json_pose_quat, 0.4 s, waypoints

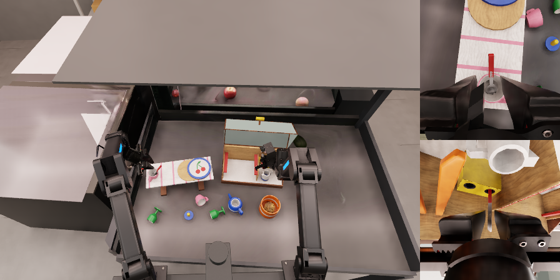R 555 -241 123, 72 28 -64, -38 93 -1, 15. L 482 310 216, 5 -51 -86, -98 -20 7, 30. Camera -84 30 1219, 57 0 -82, -3 -100 -2
{"right": {"position": [0.555, -0.241, 0.123], "rotation": [0.419, -0.175, 0.888, 0.078], "gripper": 0.015}, "left": {"position": [0.482, 0.310, 0.216], "rotation": [0.194, 0.753, -0.601, 0.185], "gripper": 0.030}}

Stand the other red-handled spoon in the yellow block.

{"right": {"position": [0.529, -0.251, 0.147], "rotation": [0.420, -0.175, 0.887, 0.078]}, "left": {"position": [0.484, 0.302, 0.220], "rotation": [0.145, 0.765, -0.615, 0.125]}}
